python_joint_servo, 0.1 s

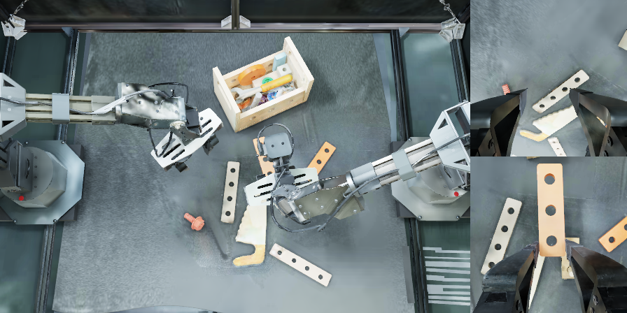R joints 18 12 20 -34 62 110, -7 -77 94, 47 16 -87, 26 -97 -3, 29. L joints 6 7 16 -3 65 -122, 28 89 123, -5 -6 -100, 64 -77 1, 48. Camera -241 5 1034, 29 0 -96, -1 -100 0
right.servo_j([0.306, 0.202, 0.353, -0.593, 1.085, 1.924])
right.gripper.move(0.029)
left.servo_j([0.107, 0.114, 0.279, -0.050, 1.132, -2.134])
left.gripper.move(0.048)

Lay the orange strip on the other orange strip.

right.servo_j([0.290, 0.220, 0.385, -0.476, 1.277, 2.296])
right.gripper.move(0.000)
left.servo_j([0.022, 0.246, 0.159, 0.033, 1.174, -1.991])
left.gripper.move(0.049)
